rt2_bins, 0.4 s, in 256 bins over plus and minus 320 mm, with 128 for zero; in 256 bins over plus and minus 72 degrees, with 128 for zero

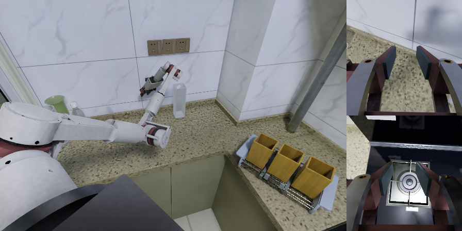R 656 -507 237, 48 -28 -83, -50 -86 0, 40. L 674 777 202, 5 66 -75, 99 -15 -7, 36. Base. Head 41 37. Camera 94 36 728, 60 52 -60, 66 -76 0

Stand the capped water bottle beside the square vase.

0 128 129 128 128 128 128 121 55 166 114 150 124 173 131 128 128 128 128 128
